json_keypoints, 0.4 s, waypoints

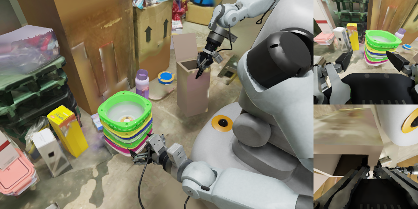R 312 -78 352, 6 53 -85, -83 50 25, 9. L 297 339 325, 92 -9 -37, -9 -100 1, 91. Camera -55 651 1053, 42 -51 -74, -77 -64 0
{"right": {"points": [304.5, -141.7, 453.1, 323.7, -85.4, 347.9, 299.4, -70.8, 355.4]}, "left": {"points": [185.9, 350.0, 369.7, 291.5, 284.1, 325.1, 301.8, 394.6, 324.4]}}

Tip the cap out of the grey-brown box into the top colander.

{"right": {"points": [332.5, -88.0, 548.8, 355.1, -16.4, 454.7, 345.0, -2.6, 465.0]}, "left": {"points": [186.0, 350.4, 369.9, 291.4, 284.1, 324.9, 302.0, 395.7, 324.8]}}
